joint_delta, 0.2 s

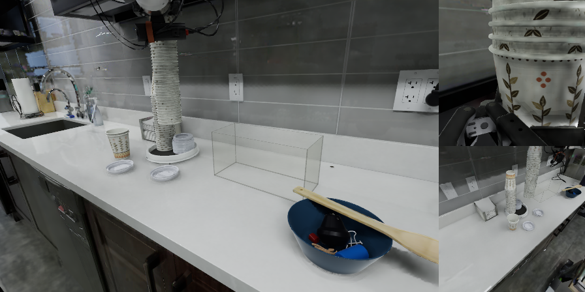R joints 14 -4 -18 -110 99 129 -110, 705 84 521, 71 70 -5, -70 71 1, 72. Camera 130 -571 358, 75 57 -34, 59 -80 -5

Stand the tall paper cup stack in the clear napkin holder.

R485504486516489495516472
